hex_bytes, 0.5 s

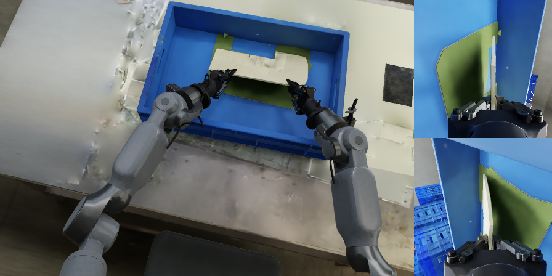R 252 1054 549, -34 43 83, -7 87 -48, 10. L 86 1054 586, 62 43 65, 11 -87 47, 10. Camera 1137, 0 94 33, 100 0 0

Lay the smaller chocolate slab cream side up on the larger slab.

7E68BD8356CA7F86A1B517F275082E9477F6953B68
